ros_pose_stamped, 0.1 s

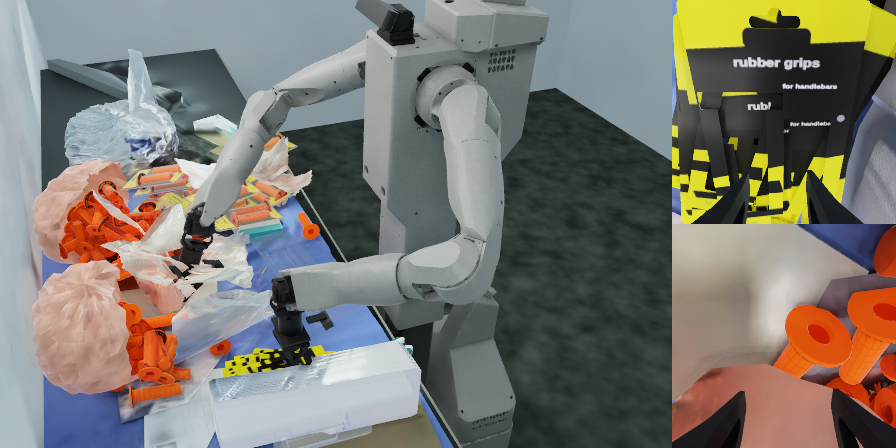R 686 -56 92, 38 16 -91, -17 98 10, 52. L 465 289 105, 1 1 -100, -4 100 1, 35. Base. Head 0 66. Camera 759 1454 1316, -27 -78 -56, -94 33 0
right_pose: {position: {x: 0.6861, y: -0.0559, z: 0.0916}, orientation: {x: -0.075, y: 0.974, z: 0.068, w: 0.201}}
right_gripper: {position: 0.0522}
left_pose: {position: {x: 0.4651, y: 0.2891, z: 0.1053}, orientation: {x: -0.021, y: 1.000, z: 0.003, w: 0.003}}
left_gripper: {position: 0.0351}
base: {forward: 0.0000, left: 0.0000, turn_left: 0.000}
head: {pan: 0.000, tilt: 1.153}

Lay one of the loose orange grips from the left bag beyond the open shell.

right_pose: {position: {x: 0.6890, y: -0.0535, z: 0.0906}, orientation: {x: -0.080, y: 0.974, z: 0.069, w: 0.201}}
right_gripper: {position: 0.0530}
left_pose: {position: {x: 0.4649, y: 0.2892, z: 0.1050}, orientation: {x: -0.022, y: 1.000, z: 0.004, w: 0.003}}
left_gripper: {position: 0.0346}
